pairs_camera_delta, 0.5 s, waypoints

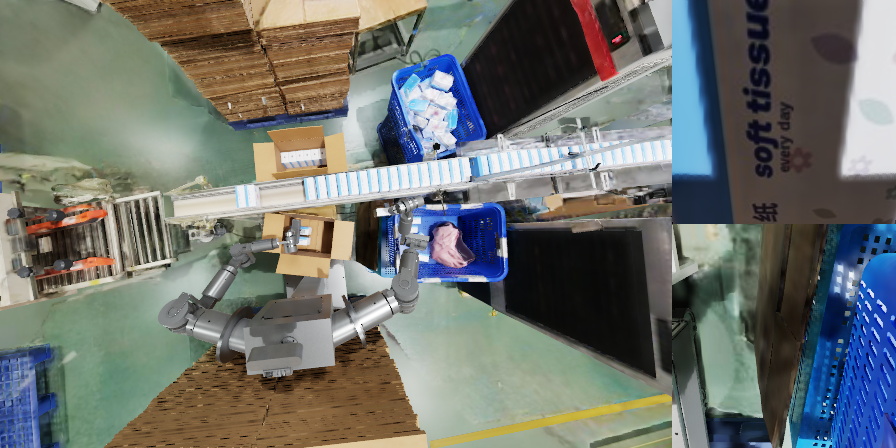R 302 -67 1224, -2 3 100, 99 -11 3, 77. L -273 46 1438, 0 -4 100, -10 99 4, 55. Camera 1592, 0 -4 -100

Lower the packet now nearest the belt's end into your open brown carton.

R: position x=+0 y=+0 z=+0 grip=+1 | L: position x=-1 y=+0 z=-4 rotation rx=-0.1 ry=+0.0 rz=+0.1 grip=+15
